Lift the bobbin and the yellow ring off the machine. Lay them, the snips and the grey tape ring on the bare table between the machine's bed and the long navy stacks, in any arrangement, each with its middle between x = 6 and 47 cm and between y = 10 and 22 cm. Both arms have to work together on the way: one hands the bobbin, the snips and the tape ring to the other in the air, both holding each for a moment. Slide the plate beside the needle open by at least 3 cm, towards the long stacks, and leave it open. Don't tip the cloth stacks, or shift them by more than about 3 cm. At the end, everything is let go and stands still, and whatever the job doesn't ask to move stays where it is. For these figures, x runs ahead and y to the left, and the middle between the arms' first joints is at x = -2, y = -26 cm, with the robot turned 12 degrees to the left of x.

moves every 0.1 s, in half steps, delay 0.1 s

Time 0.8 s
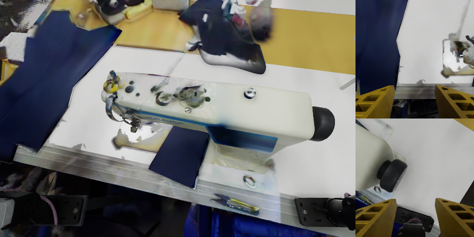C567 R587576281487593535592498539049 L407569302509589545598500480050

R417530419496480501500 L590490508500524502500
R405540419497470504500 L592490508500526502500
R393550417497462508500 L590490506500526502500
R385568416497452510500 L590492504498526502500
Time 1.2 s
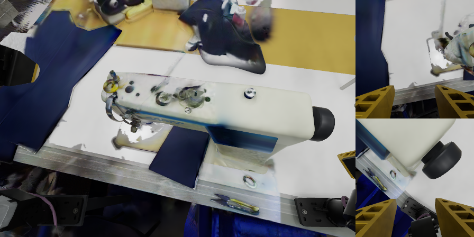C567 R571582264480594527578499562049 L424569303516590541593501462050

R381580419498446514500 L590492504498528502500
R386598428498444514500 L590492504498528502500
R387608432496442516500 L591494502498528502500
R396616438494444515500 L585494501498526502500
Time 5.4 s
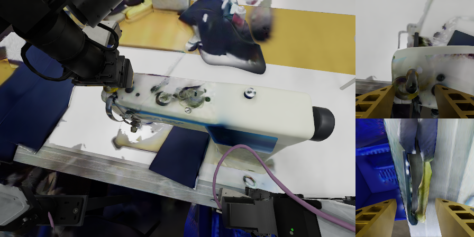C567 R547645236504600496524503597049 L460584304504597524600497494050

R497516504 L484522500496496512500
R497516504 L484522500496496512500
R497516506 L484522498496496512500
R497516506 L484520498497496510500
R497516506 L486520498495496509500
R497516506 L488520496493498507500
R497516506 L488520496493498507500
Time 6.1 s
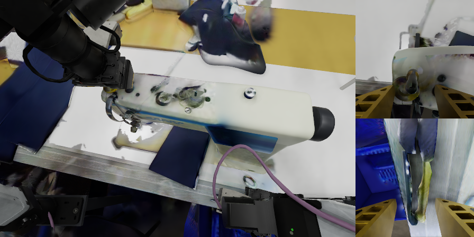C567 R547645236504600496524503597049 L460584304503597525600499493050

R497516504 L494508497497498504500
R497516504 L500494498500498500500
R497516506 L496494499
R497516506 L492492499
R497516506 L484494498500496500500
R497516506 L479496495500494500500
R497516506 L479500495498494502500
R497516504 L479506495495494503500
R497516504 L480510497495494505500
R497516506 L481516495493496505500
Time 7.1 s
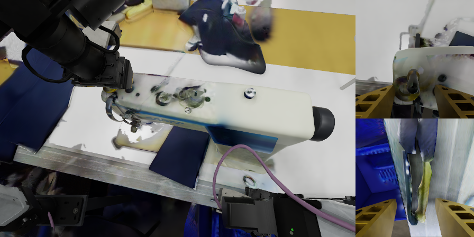C567 R547645236504600496524503597049 L460584304503597525600499494050

R497516506 L481518495493496507500
R497516506 L481522495491496509500
R497516504 L481522495491496509500
R497516506 L483522495491496509500
R497516506 L483522495491496509500
R497516506 L483522495491496509500
R497516504 L483522495491496509500
R497516504 L483522495491496509500
R497516506 L483522495491496509500
R497516506 L483522495491496509500
R497516506 L492504497497498504506
R497516506 L504486499502500498506
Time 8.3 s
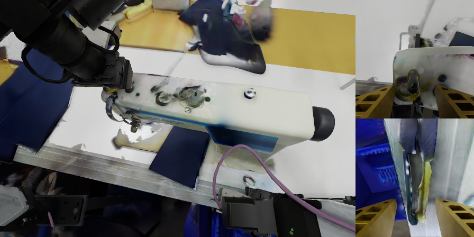C567 R547645236504600496524503597049 L460584304503597526600498494051

R497516506 L504480499503500496500
R497516504 L502474500505500495500
R497516504 L494472501505496495500
R497516506 L486476498505496495500
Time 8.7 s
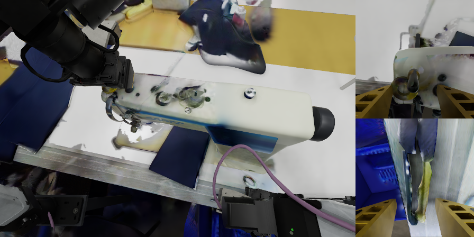C567 R547645236504600496524503597049 L460583304503597525600499494055

R497516506 L484478498505496497500
R497516506 L483482495503496496500
R497516504 L483482495503496496500
R497516506 L483482495503496496500
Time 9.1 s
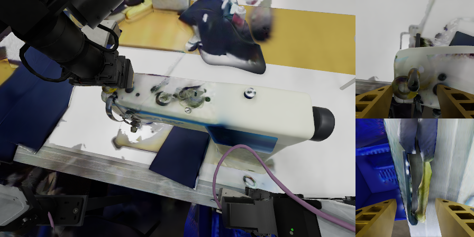C567 R547645236504600496524503597049 L460583304502597525600499494055

R497516506 L486480496505496495500
R497516506 L487478494505496495500
R497516504 L490480497505498495500
R497516504 L494484499
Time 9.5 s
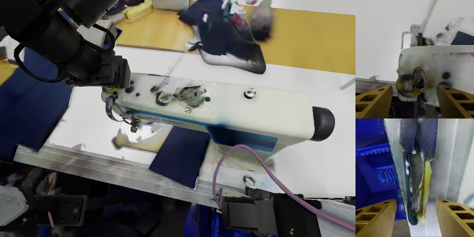C567 R547645236504600496524503597049 L458582304503597526600498495055

R497516506 L498494500
R497516506
R497516506
R497516506
R497516506
R497516506
R497516504
R497516504
R497516504
R497516506
R497516506
R497516506
R497516506
R497516506 L498506502496502501500
R497516506 L496510501492504501500
R497516504 L493516503491502503500
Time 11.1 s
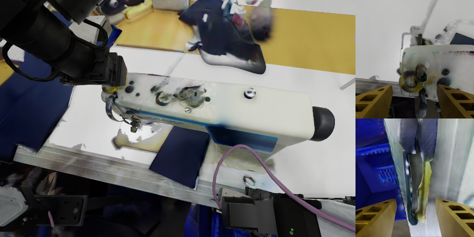C567 R547645236504600496524503597049 L457581303505596527600497495055

R497516504 L493522503491502505500
R497516504 L498526502491502507500
R497516506 L498530500491502509500
R497516506 L500530500491502509500
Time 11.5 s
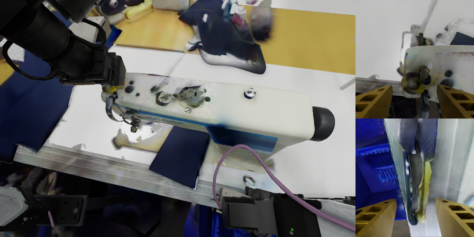C567 R547645236504600496524503597049 L457582304505597525600496496055

R497516506 L498530500491502509500
R497516506 L498528500491502509500
R497516506 L498530500491502509500
R497516506 L498524500493502507500
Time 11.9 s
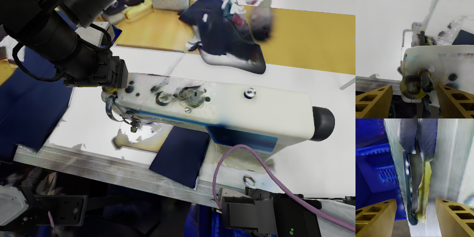C567 R547645236504600496524503597049 L457584304503597522600498496055

R497516504 L498520500493502507500
R497516506 L498518500495502505500
R497516506 L498518500495502505500
R497516506 L498518500495502505500
R497516504 L498516500495502505500
R497516504 L498518500495502505500
R497516506 L498516500495502505500
R497516506 L498516500494508499500
R497516506 L498518500493512493500
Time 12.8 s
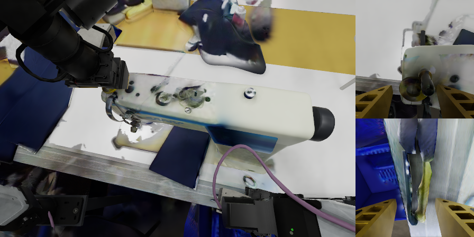C567 R547645236504600496524503597049 L457585304502598522600499496055

R497516506 L498518500493514491500
R497516506 L498516500495514493500
R497516504 L498516498494510499500
R497516504 L498514498496506501500
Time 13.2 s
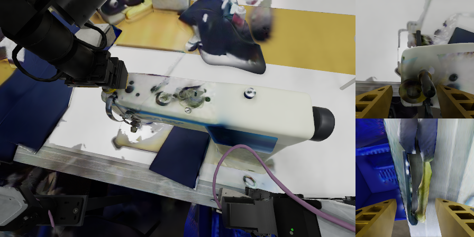C567 R547645236504600496524503597049 L457585304509597521599492491055

R497516506 L498514498495504503500
R497516506 L498514498495504503500
R497516506 L496514497495502503500
R497516504 L497514495495502503500
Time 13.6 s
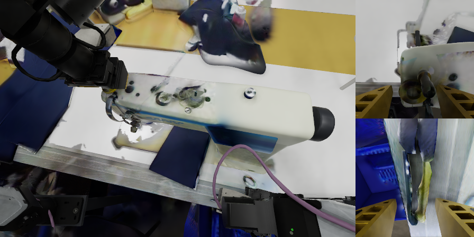C567 R547645236504600496524503597049 L457585304510597520599492489055

R497516506 L499514496495502505500
R497516506 L496514497495502505500
R497516506 L496514497495502505500
R497512504500504498465 L499512496495502505469
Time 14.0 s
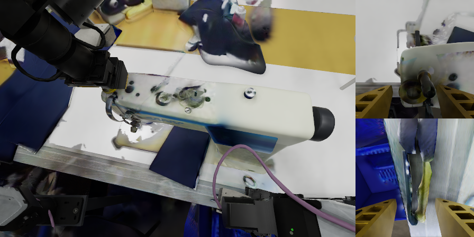C567 R547645236504600496524503597049 L457585304511597521599491489055

R497510504500504500465 L498510498495502503469
R498508502498504500482 L494510497497502506484
R500508502498504500493 L496512497495502505494
R500508500498504500493 L497512495495502505494
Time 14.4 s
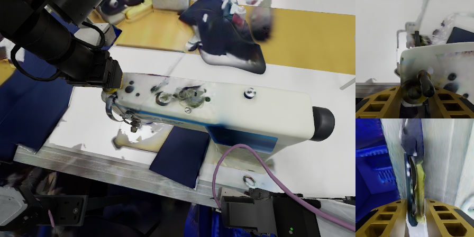C567 R546645237503600497524502597022 L457585304511597521599491489031

R500508500498504500493 L497510495495502505494
R500508500 L497512495495502505490
R500508500 L497510495495502505490
R500508500 L496510497495500503504
R500508500 L498510498
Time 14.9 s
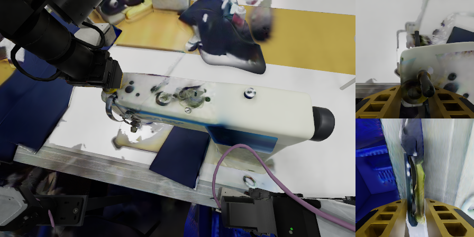C567 R546645237503600497524502597022 L457585304511597521599491488031

R500508502 L498510498
R500508502 L498510498
R490484502499502518490 L493484503507502497500
R477460503501500535490 L488458510518502489500
R431412512505494570490 L468452536531508483500
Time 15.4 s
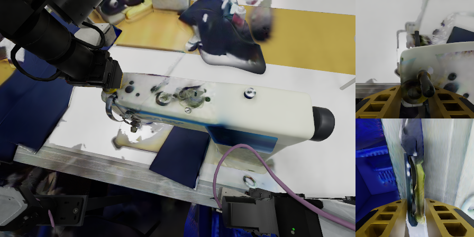C567 R546644237500600497524503597022 L457585304511597521599491488031

R387374523509488597490 L450448561544512476500
R351342532516484618490 L435494579543516484500
R336326540519484626490 L435540591539520494500
R344320539521484625490 L439578596532524501500
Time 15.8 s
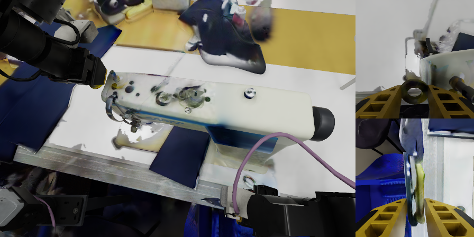C567 R532626239453589499516509598022 L445588310514595528598490484031

R354314540521484625490 L441590596530524503500
R375320535520486618490 L440584598532524503500
R390322532519488612490 L440588602532524503500
R407334526518488604490 L439596596526520504500
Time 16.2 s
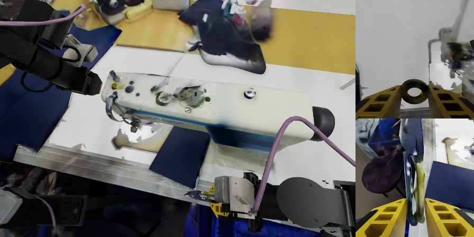C567 R513606245415552501505507600022 L430611318509596527597497477031

R417348526516490595490 L436602589519518505500
R431378526514492581490 L451590569512510504500
R439398525512494569490 L466580551504506503500
R456440524507496546490 L488558537500502500500
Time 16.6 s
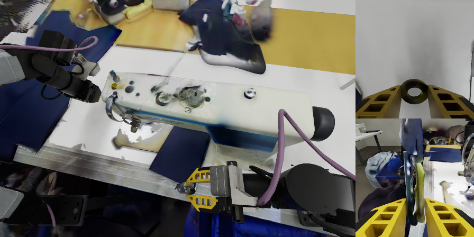C567 R500593249402518499499502600022 L418633323505598521596501473031

R466474523502500525490 L500544526496500499500
R477476517502502516490 L504526527500498498500
R484470512502502514490 L505512531505498497500
R488460510502502514490 L508490540511498496500
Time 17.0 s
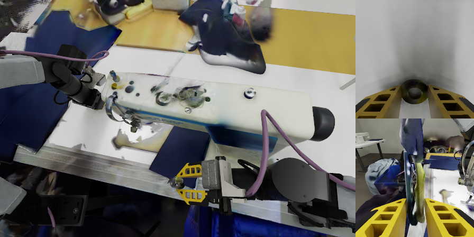C567 R496594251401512498498501600022 L416645322503599512596500472031

R490460511502502514490 L506488537511498496500
R491462509502502514490 L507488535511498496500
R491462509502502514490 L507488533511498496500
R491466509502502512490 L507488533513498496500
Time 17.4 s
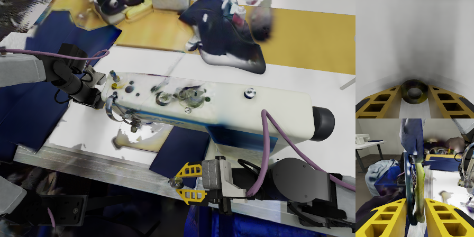C567 R496593251400510498498501600022 L416645323503599511596500472031

R493478507501502508490 L505488533513498496500
R497492506 L505488533513498496500
L505488531511498496500
R500506502 L506488529510498498500
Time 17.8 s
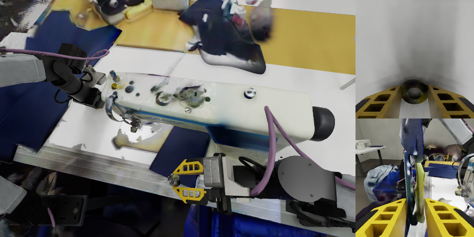C567 R495588252400504499499500600022 L416645323503599511596500472031

R500504500 L506488529510498498500
L505490523510500498500
L504490517507498497500
L502490510
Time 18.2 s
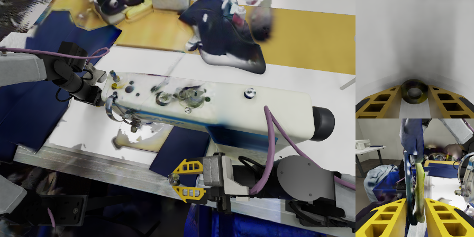C567 R495589252400505499499500600022 L417645326504599514596500472031

L501490504
L502494500
L501496496
L501498496
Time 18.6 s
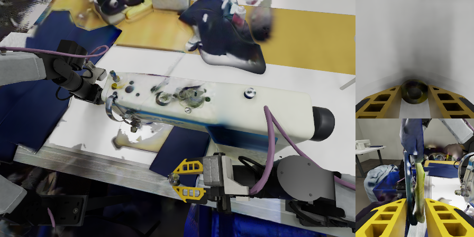C567 R495589252400505499499500600022 L417644327505599516596500473031

L501498496
L499498496
L499498496
L498498498
hold
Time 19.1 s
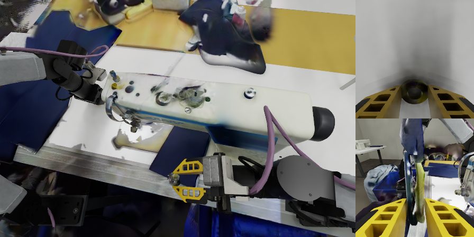C567 R495589252400505499499500600022 L417644327505599516596499473031

hold
hold
hold
hold
L500496500502502500529
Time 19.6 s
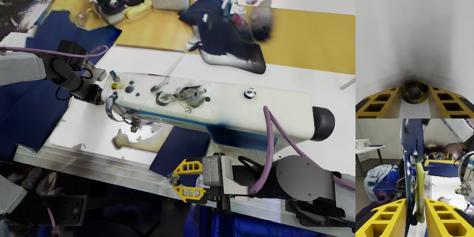C567 R495589252400505499499500600022 L417644327505599515596499473031

L500496500502502500529
L511468506513506494518
L525438510524510486500
L554406476537526469500
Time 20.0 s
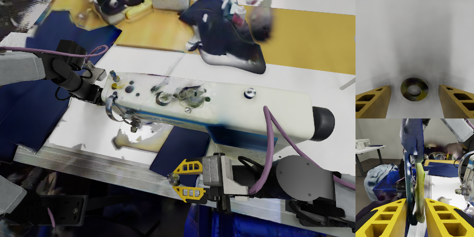C567 R495589252400505499499500600022 L417643327506598517596499473059

L580392439547540455500
L597402397544548448500
L605414381541552446500
L606426377536554447500
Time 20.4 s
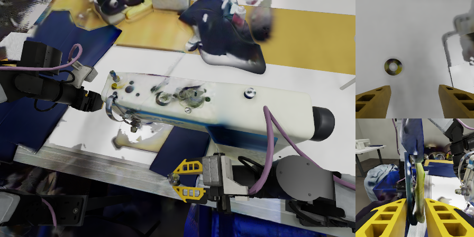C567 R495589252400505499499500600022 L425626315529589534590487458059

L602432374536552447500
L596430377536548449500
L593428381538546449500
L593418393542542448500
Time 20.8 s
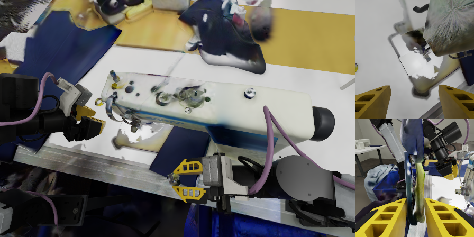C567 R495589252400505499499500600022 L439615294558571539572477435059

L592412401545538446500
L601394410549538443500
L606376417554538437500
L613360422557542434500
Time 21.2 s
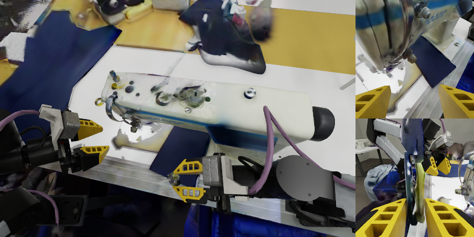C567 R495589252400505499499500600022 L454601275583543536548480414059

L613354426557542432500
L607362434552538435500
L605372437548536439500
L600406455536526451500
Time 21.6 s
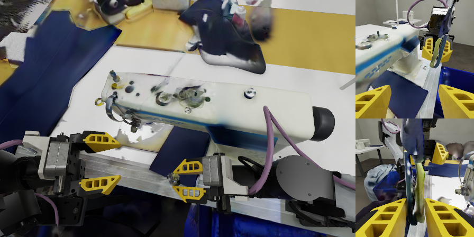C567 R495589252400505499499500600022 L472584259598511516517492402059

L596430468526518462500
L594446484518510472500
L592450492515504480500
L580454494513502484500
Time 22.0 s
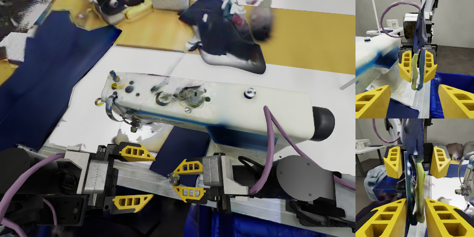C567 R495589252400505499499500600022 L489584253600505502503496400059

L566472494508502489500
L539482498505500491500
L520480499505500491500
L508472499508498489500
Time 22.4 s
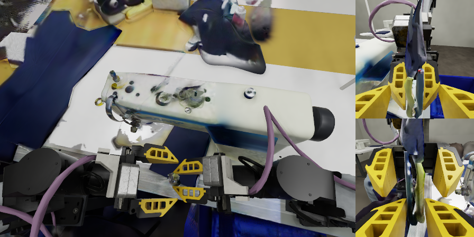C567 R495589252400505499499500600022 L498584253600506500500497400059

L506468499508498487500
L506470499508500487500
L506472499506500489500
L506476499506500489500
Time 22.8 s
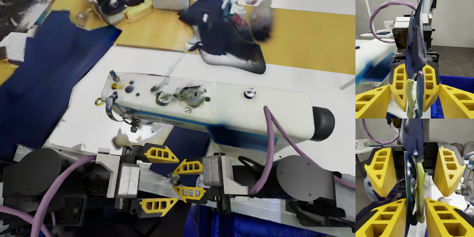C567 R495589252400505499499500600022 L498583253600504501501498400059

L504484499505500493500
L502494500
hold
hold
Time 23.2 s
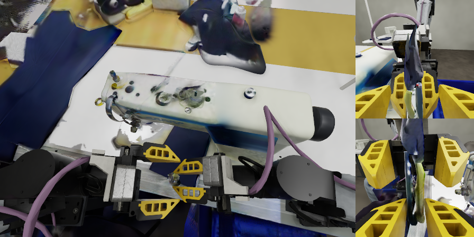C567 R495589252400505499499500600022 L499580252600500500500501400059

L500504500
hold
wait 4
L500510502498500502460
L498516502498500502460
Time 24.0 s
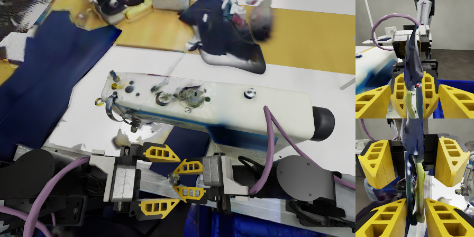C567 R495589252400505499499500600022 L499580252600500501501501400050

L498516502498500502472
L498512500498500500491
L498514498498500502493
L498514498498500502493
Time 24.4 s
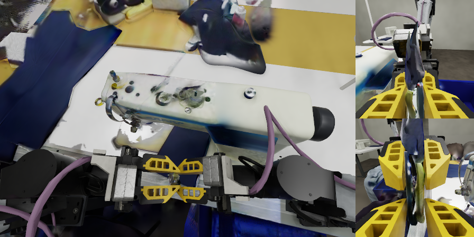C567 R495589252400505499499500600022 L499580253600500501501501400020

L498514500500500502493
L498514500
L498514500
L498514500
L498512500
L498512500
L498512500
L498512500
L498512500
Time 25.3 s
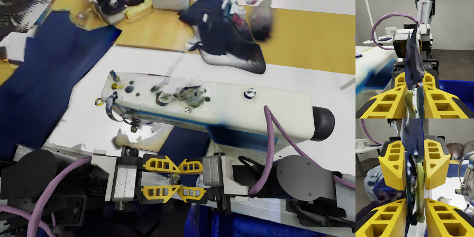C567 R495589252400506499499500600022 L499580253600499501501501400020

L498510500
L498510500
L498510500
L498510498
L498510498
L498510500
L498510500
R500498500500500502531 L498510500
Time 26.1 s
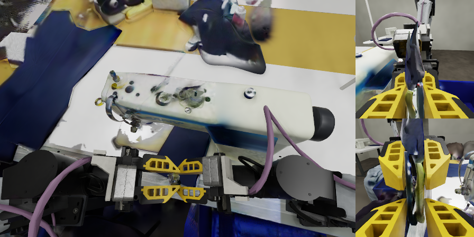C567 R495589252400506499499500600022 L499581253600499501501501400020

R500498500500500502531 L498510498
R512508500498500498521 L467540501489498519490
R524524500498500490500 L439556503482496528490
R548544505493506481500 L391592512468480548490
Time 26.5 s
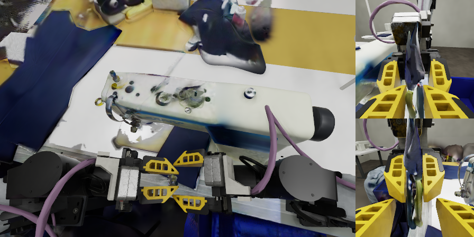C567 R495588252400503499499500600051 L497586252600506501502499400019

R569566511488512470500 L363606523459466558490
R585598511483522455500 L357596525457462556490
R593622512478528444500 L359596525457460556490
R595632511477532440500 L362596517457464558490
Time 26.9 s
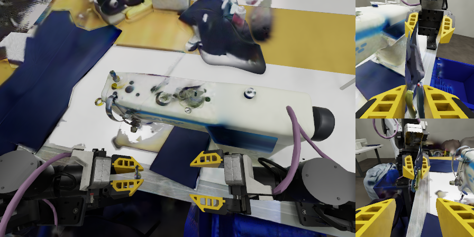C567 R505590253401510504504504600051 L477597256595528514518486403019

R596638509477532438500 L359594509455466556490
R597634501479530438500 L358578515458466552490
R599630501479530440500 L361558519462466547490
R603626500481530440500 L368536542471462544490
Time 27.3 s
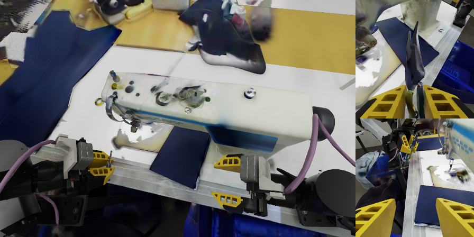C567 R517601253405529515519512597051 L454611262578556527547477415019

R605626500481530440500 L373526561477462545490
R607626500481530440500 L370530583478456549490
R611626501481530440500 L367532599478450551490
R613624499481530440500 L362534608477446555490
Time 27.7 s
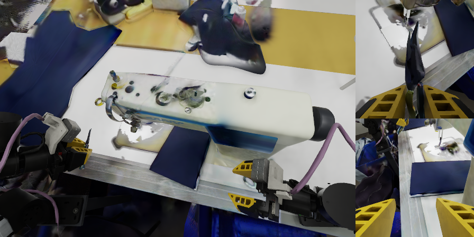C567 R529611253414547522533516593051 L431620275551579535576479438019

R616620498481530440500 L359532616477442557490
R614612497481528442500 L362530618475444557490
R611608499482528445500 L369530617474446553490
R604600498486524449500 L401530602478458539490
